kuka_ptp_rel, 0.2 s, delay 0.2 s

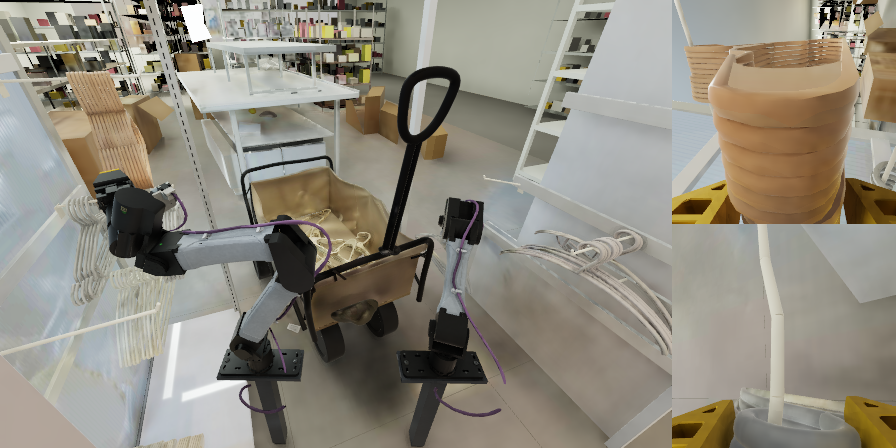R joints -18 145 105 -3 13 60, 597 -455 333, 62 -43 -66, -78 -27 -57, 50. L joints 90 57 50 36 56 63, 135 505 780, 83 50 26, 25 10 -96, 46. Camera -434 25 1053, 84 2 -55, 2 -100 -1

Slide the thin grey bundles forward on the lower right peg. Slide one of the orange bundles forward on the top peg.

R: PTP_REL {A1 0.03, A2 0.05, A3 0.05, A4 0.03, A5 0.02, A6 0.01}
R: GRIP(44.7)
L: PTP_REL {A1 -0.07, A2 0.04, A3 -0.11, A4 0.48, A5 -0.07, A6 -0.13}
L: GRIP(30.2)
